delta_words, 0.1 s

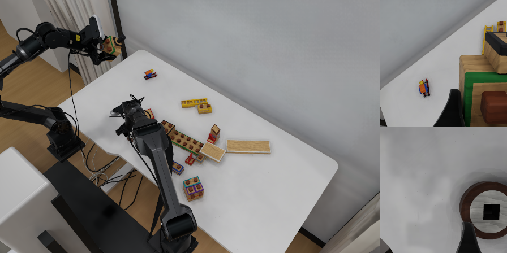R -250 1128 841, -15 97 20, 81 1 58, 45. L -282 738 918, 64 61 47, 30 35 -88, 63. Camera 1182, 0 79 61, 100 0 0

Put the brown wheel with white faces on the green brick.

R left 1 down 5 away 1 tipaway 0 open 29 L close 41
